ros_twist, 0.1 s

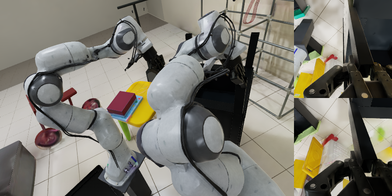R 390 -241 897, 2 -45 -89, 100 4 1, 23. L 387 147 902, 2 -45 -89, 100 5 0, 24. Camera -301 -276 1455, 57 50 -65, 47 -85 -23

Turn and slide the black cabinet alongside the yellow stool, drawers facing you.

right_twist: {linear: {x: 0.047, y: -0.024, z: -0.002}, angular: {x: 0.02, y: 0.04, z: 0.26}}
right_gripper: {position: 0.000}
left_twist: {linear: {x: -0.061, y: -0.056, z: -0.004}, angular: {x: 0.00, y: 0.00, z: 0.33}}
left_gripper: {position: 0.000}
